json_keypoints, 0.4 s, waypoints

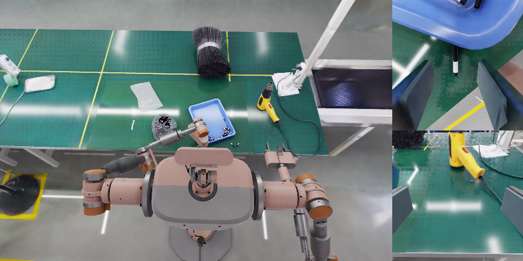R 375 -410 145, 94 1 -35, 0 -100 -1, 78. L 420 27 29, 0 0 -100, -74 -67 0, 38. Camera -189 6 1354, 47 3 -88, 3 -100 -1
{"right": {"points": [262.1, -410.9, 186.6, 374.4, -361.0, 145.3, 374.8, -459.0, 144.4]}, "left": {"points": [419.9, 27.4, 148.7, 398.7, 7.6, 28.7, 441.5, 46.7, 28.7]}}

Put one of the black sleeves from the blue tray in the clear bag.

{"left": {"points": [419.6, 28.6, 131.3, 400.4, 10.8, 11.3, 439.1, 46.0, 11.3]}}
